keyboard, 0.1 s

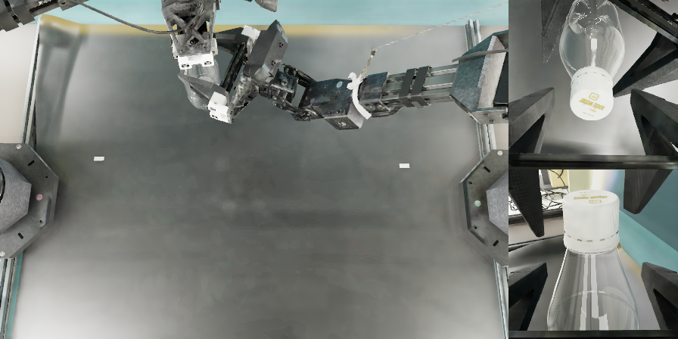R -102 669 375, -93 1 37, 37 0 93, 67. L -93 615 371, -3 100 -1, 14 -1 -99, 54. Camera 823, -1 96 27, 100 1 0

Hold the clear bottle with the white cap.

L> x1
